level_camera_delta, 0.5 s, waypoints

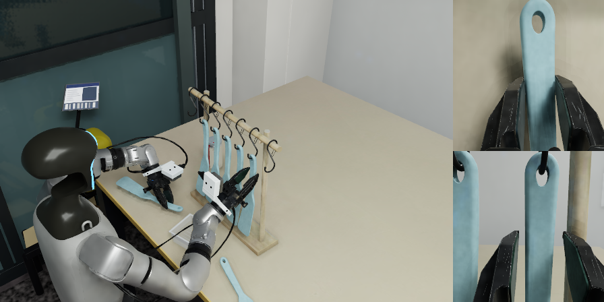R 63 710 923, 69 -49 54, 61 -1 -79, 31. L -181 923 1046, 39 82 -41, -56 -14 -82, 20. Camera 957, 0 57 82, 100 0 0

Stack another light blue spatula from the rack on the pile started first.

R499497502500499500502 L500501500500500500480
